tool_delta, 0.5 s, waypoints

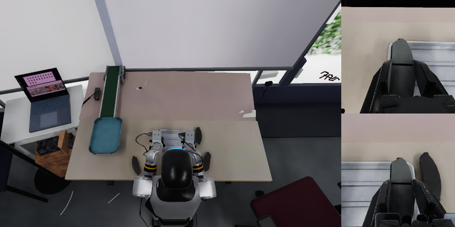R 98 1129 530, 4 58 81, 100 0 -5, 34. L -80 1134 536, 2 59 80, 100 1 -4, 34. Camera 1189, 0 85 53, 100 1 0

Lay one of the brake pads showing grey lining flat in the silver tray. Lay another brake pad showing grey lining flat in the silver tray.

R489501507499499500488 L492502506500500500487
